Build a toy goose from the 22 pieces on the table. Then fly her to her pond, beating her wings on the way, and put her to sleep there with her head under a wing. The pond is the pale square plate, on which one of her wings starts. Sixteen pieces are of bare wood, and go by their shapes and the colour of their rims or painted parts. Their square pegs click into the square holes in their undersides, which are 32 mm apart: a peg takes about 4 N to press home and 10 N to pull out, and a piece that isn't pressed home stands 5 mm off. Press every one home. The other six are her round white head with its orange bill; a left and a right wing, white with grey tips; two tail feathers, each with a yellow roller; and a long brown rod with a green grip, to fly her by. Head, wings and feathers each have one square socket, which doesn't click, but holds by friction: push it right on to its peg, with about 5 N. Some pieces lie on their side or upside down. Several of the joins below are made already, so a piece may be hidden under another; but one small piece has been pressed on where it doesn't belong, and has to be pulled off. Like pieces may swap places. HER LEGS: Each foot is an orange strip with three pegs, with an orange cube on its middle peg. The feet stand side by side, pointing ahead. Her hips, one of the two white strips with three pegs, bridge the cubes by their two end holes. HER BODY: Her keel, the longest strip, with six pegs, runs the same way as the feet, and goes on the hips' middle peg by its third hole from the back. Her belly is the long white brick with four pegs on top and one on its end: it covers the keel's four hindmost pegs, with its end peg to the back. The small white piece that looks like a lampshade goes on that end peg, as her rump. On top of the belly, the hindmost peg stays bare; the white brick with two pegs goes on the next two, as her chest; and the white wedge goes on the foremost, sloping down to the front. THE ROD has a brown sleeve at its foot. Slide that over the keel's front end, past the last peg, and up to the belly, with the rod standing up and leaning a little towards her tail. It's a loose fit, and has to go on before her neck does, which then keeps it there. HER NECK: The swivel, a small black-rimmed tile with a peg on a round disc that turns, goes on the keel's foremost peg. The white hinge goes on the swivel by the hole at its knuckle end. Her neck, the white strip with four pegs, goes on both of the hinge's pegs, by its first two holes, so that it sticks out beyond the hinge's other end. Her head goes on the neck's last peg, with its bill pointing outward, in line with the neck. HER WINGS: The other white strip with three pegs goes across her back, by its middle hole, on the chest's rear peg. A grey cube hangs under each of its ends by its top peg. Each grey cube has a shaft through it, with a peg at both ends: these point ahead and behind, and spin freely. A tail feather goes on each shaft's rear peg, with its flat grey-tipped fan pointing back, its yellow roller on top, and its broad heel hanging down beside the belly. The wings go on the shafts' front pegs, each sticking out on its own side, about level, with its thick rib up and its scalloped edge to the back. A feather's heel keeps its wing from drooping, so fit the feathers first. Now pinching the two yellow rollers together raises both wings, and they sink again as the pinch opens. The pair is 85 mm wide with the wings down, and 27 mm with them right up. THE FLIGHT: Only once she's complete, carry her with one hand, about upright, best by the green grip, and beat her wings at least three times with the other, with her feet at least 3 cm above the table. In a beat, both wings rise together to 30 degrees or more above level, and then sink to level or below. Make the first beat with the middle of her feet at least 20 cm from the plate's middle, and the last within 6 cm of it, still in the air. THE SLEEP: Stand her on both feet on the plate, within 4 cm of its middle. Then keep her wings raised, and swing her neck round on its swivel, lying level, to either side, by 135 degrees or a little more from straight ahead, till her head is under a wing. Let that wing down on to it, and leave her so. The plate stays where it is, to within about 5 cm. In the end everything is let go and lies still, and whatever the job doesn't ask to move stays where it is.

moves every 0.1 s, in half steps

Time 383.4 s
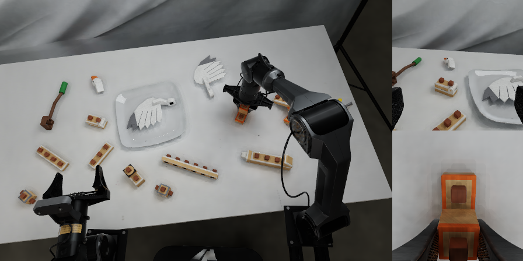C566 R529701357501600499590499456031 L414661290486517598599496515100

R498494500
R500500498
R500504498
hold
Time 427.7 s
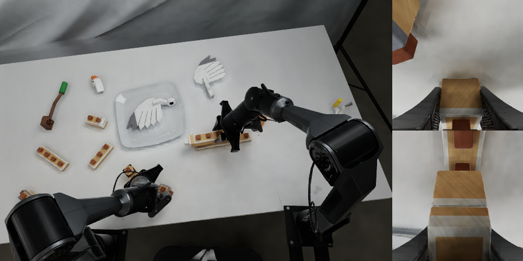C566 R507695329453588491516499401031 L443706294466586538426501432031

R505512492
R505512492
R507512493
R507510493
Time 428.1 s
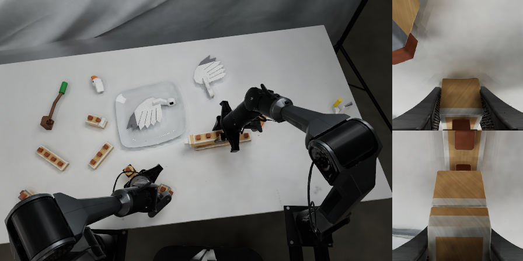C566 R507696329453588491516499401031 L443706294466586538426501432031

R507510493
R505506494
R502504496
hold
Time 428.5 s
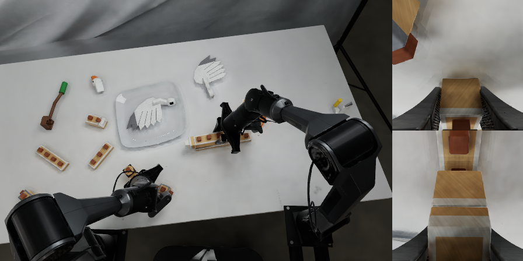C566 R507697328453588490517498401031 L443706294466586538426501432031

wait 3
R502500502
R504500504
R504502504
R503504506
R501506506
R502506504
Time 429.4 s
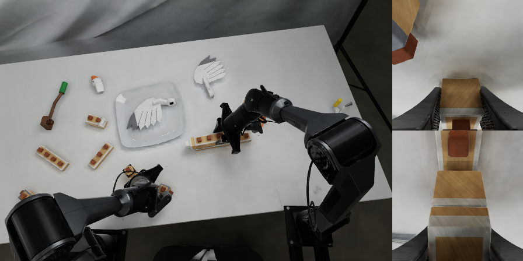C566 R507697328453588490517498402031 L443706294466586538426501432031

R502508502
R504510502
R504508502
R502504502
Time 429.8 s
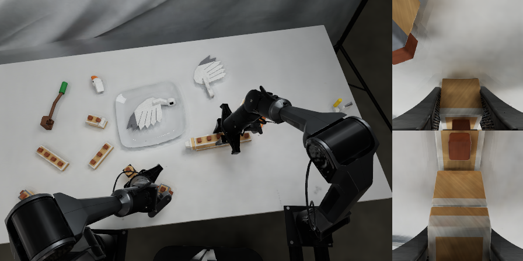C566 R507699328454588490517498402031 L443706294466586538426501432031

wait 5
R500504500
R500506498
R507522491498498496490
R514536485497496492490
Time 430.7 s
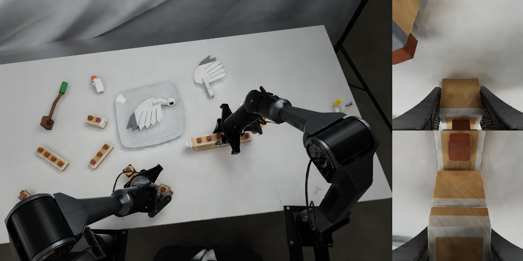C566 R507699328453588490517498401031 L443706294466586538426501432031

R516536486497496492490
R520544482495496489490
R524550478493494487490
R527554477492494485490
R527556475492494485490
R529560475492494483490
R529560475492494483490
R531564471490492483490
R535566472490492481490
R538568468490492481490
R535566470490492481490
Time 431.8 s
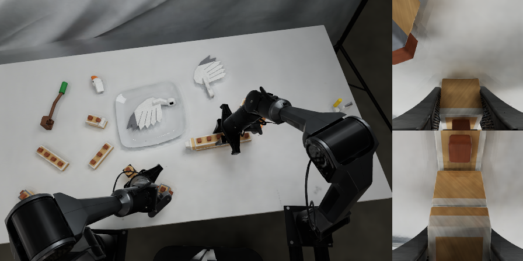C566 R507699328453588490517498402031 L443706294466586538426501432031

R535564470490492481490
R535562470490492483490
R535562470490492483490
R535562470490492483490
R535560470490492483490
R535560470490492483490
R535560470490492483490
R535560470490492483490
R540566466488492481490
R542572464486492480490
R546574463484492478490
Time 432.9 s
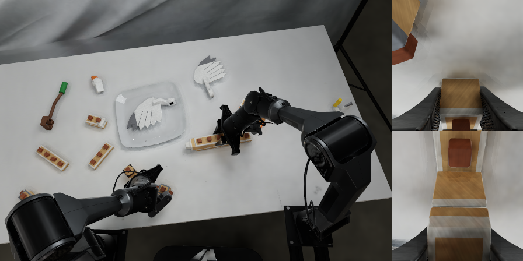C566 R507700328454588490517498402031 L443706294466586538426501432031

R546570463486494478490
R549576459484492478490
R551580457482492476490
R553582455482490476490
R551580455482492476490
R551580455484492476490
R551580455482492476490
R553580455482490476490
R551580455484492476490
R551580455484492476490
R551580455482490476490
R551580455482492476490
R551580455484492476490
R551580455484492476490
R540554466490492485490 L500488500
R527530477495494491490 L502476502
R515506488498496498490 L502464502
R513508487498498498490 L498464504
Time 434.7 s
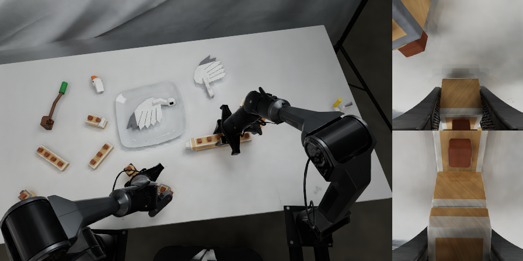C566 R507700328454588490517498402031 L444703295467586538426501433031

R511502491500498498490 L500464502505484492490
R507492495502498500490 L506462503508470485490
R507496495500498500521 L514466503510460479490
R507498495500498500521 L516474504511456477490
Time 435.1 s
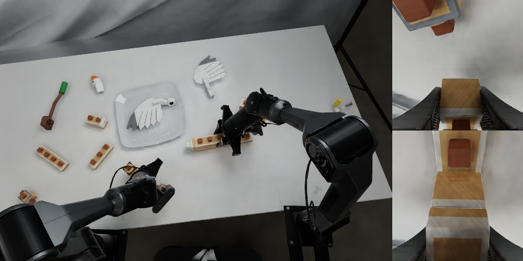C566 R508701328453588490517498401041 L446699295469588537436509424031

R518482498496498496518 L516482504511454477490
R530466501495498493500 L515484506511454477490
R538440504495498493500 L513484505508458479490
R542420506 L513486505508462481490
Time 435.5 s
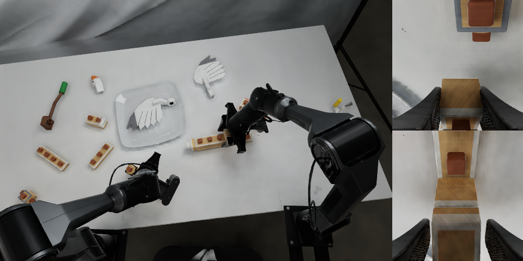C566 R513696328456589488517496402051 L449697297473590534456520412031

R540414506 L512486505506466483490
R550418507506494499500 L513486505506466483490
R559424510512490497500 L513486505506464483490
R553440510513490495500 L512488505506468485490
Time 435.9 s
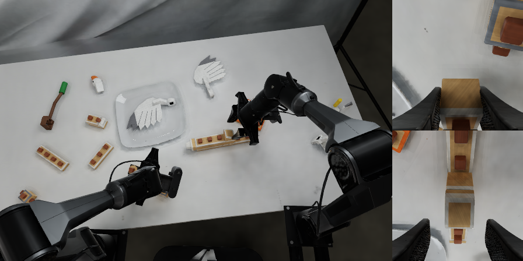C566 R520684331456589491518499402051 L452696298476592532474526407031

R555458512519484492500 L512486505506464483490
R559470514525480491500 L515486506506460481490
R545480511521484494500 L519484508507456477490
R528488501513490495500 L521482508505454476490
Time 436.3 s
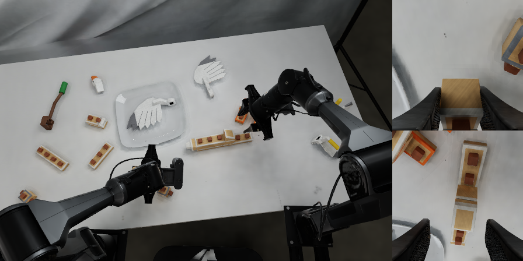C566 R527680333459591497526508404051 L455694299480593531496531405031

R512494497504494496500 L521482508505454476490
R506496497 L523482509505454476490
R506496497 L521484508503454476490
R504496498 L521484508503452476490
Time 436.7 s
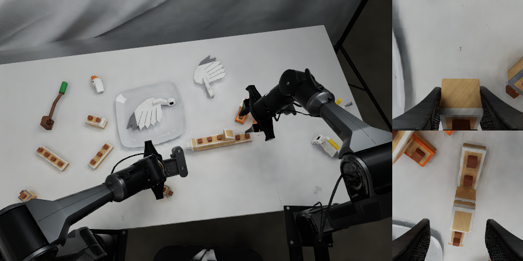C566 R528679333459591497527509404051 L459692301486595529523532408031

R504494498 L521484510503452476490
R502496498 L521484510501452476490
L521484510501454476490
L523484509501454476490
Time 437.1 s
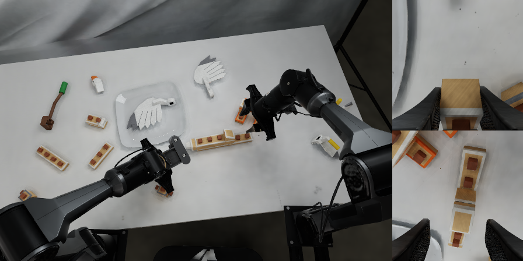C566 R529679333460592498528510404051 L463690303492596527549528417031

L523484509499454476490
L523482509499452476490
L523482511497452475490
L521484510496452477490
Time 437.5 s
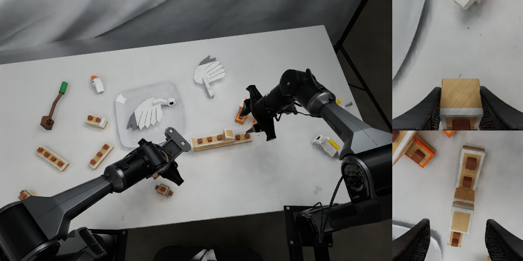C566 R529679333460592497528509404051 L466688304498597526571519432031

L521484508496454477490
L521484508494454477490
L513488505496468485490
L512490505496470485490
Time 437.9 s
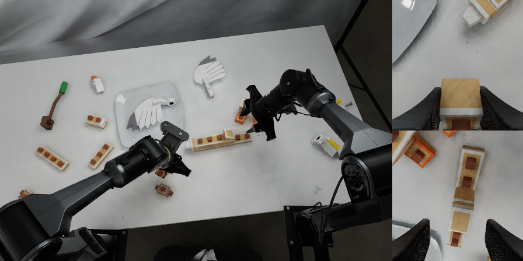C566 R529679333460592497528509404051 L469686306503597524585510449031

L510490503495472487490
L512490505496470485490
L513488505496468485490
L513488505496468485490
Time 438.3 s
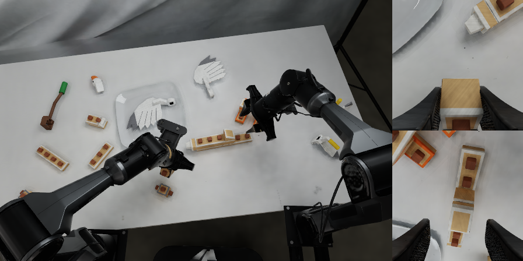C566 R529679333460592497528509404051 L471685306506597523593503462031

L513488507496468485490
L508492505495478489490
L504494502497488494490
L500496500498494498490
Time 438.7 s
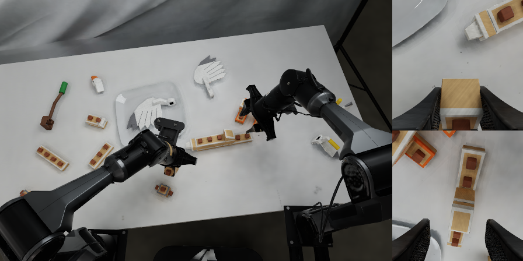C566 R528679333460592497528509404051 L473685307509597522596497472031

L500496500
L500494500
L500494500
L500496500
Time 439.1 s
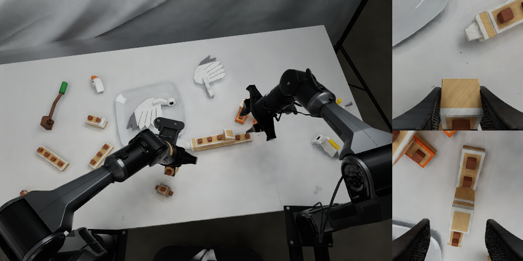C566 R528679333460592497528509404051 L473684307509597521596497473031

hold
L506494503497486492490
L513492505496472485490
L519490508492460481490
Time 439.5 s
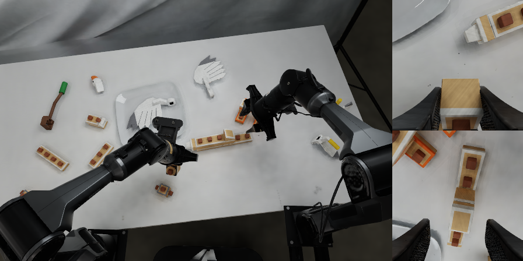C566 R528679333460592497528509404051 L474683307511597521598492482031

L521490510490456479490
L521492512490456479490
L521492510488456481490
L521494510488456481490
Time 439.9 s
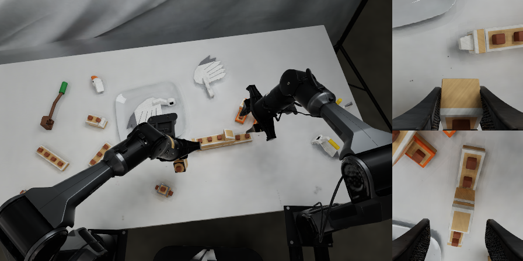C566 R528679333460592497528509404051 L477682309517597519598481508031

L519494510488456481490
L517496510486456480490
L519496510486456480490
L519496512486456480490
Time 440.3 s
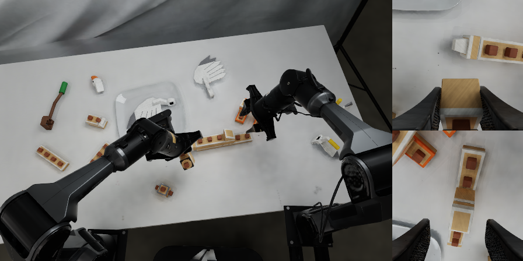C566 R528679333460592497528509404051 L480681310523596517590473533031

L519496512486456480490
L519496512484456480490
L519496512484458482490
L519498514484458482490
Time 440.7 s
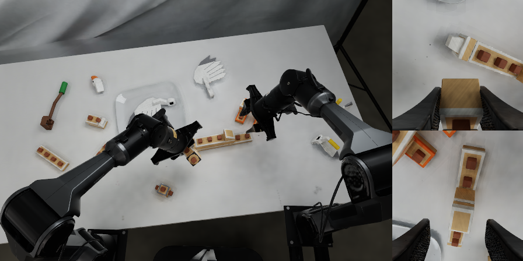C566 R528679333460592497528509404051 L483681311528595514577469556031

L519498512484458482490
L517500512482456482490
L517498512482456482490
L517498514482456484490
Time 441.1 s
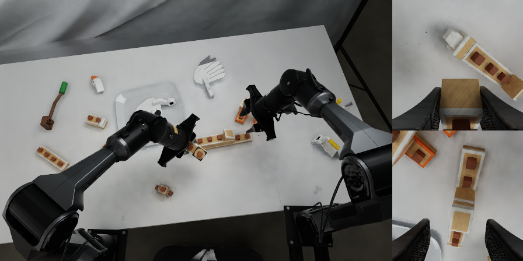C566 R528679333460592497528509404051 L485681312533593512558470576031

L519498514482456484490
L518498516482458484490
L517498514480458484490
L516498516480458482490
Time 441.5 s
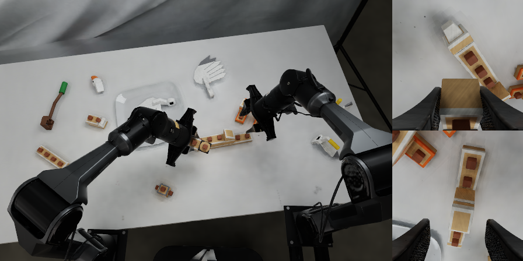C566 R528679333460592497528509404051 L488680314538592511535475590031

L516498516480458482490
L516498516478458484490
L516496518480456484490
L514496518478456484490
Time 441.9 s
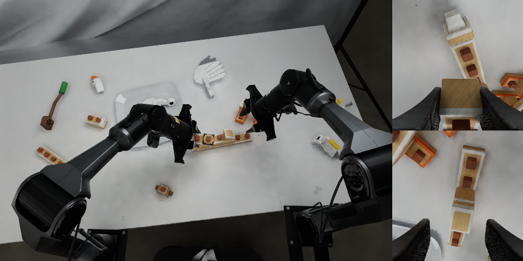C566 R528679333460592497528509404051 L491680317544589510511484598031

L514496518478458484490
L516496520478458484490
L516496520478458484490
L521500514485470488490
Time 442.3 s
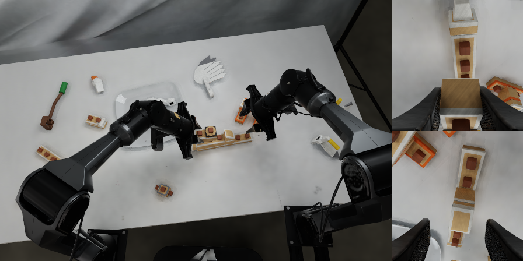C566 R528679333460592497528509404051 L493679319549587509488497599031

L523504511491484493490
L523506509496492496490
L521504508
L524504505
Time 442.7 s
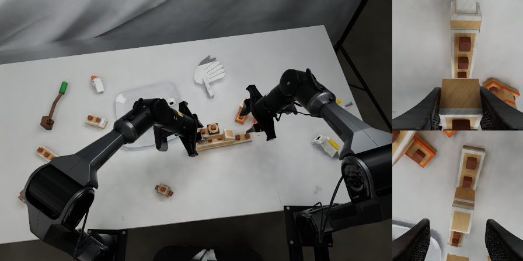C566 R528679333460592497528509404051 L496680320550586509482501598031

L524504505
L524504505502496498490
L518504504
L512502505
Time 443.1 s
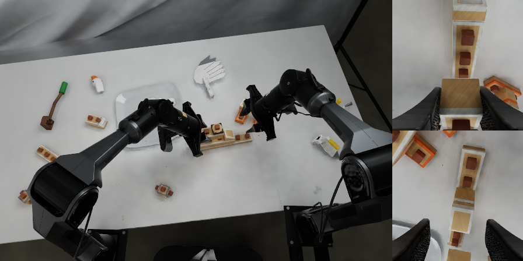C566 R528679333460592497528509404051 L498681320550586509480501598031

L508500505
L506500505
L506500505
L506500503
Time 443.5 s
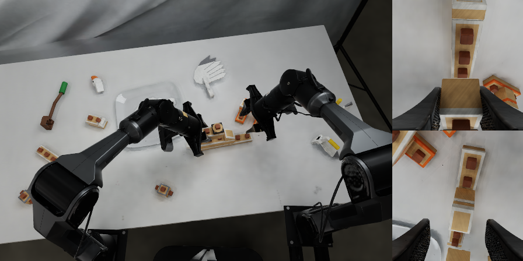C566 R528679333460592497528509404051 L499681321550586509480501598031

L504500502
hold
hold
hold
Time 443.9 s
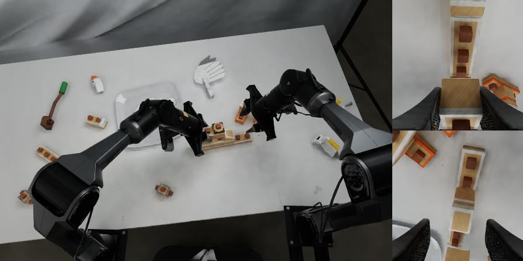C566 R528679333460592497528509404051 L499681321550586510480500598031

hold
L500516500500504500490
L502528502500506502490
L502528500
L498528502
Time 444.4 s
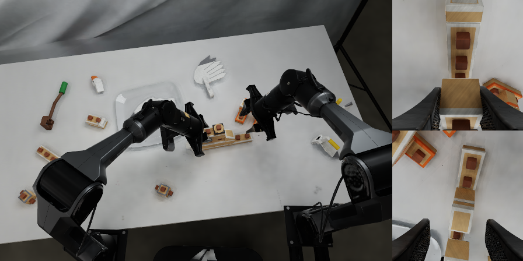C566 R528679333460592497528509404051 L499684322550586510482499598031

L498524502
L496524502
L496526500498502502490
L494526497
